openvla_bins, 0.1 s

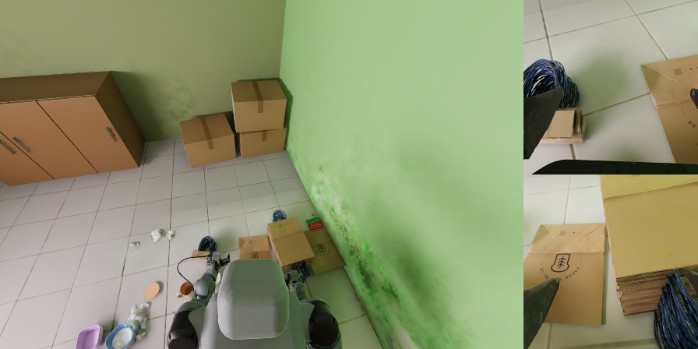R 151 576 1228, -18 -22 96, 98 -11 16, 101. L -258 499 1294, 8 -22 97, 99 11 -6, 101. Camera 1545, 3 -66 -75

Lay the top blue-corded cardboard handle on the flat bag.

128 128 128 128 128 128 255 124 129 131 126 135 140 155
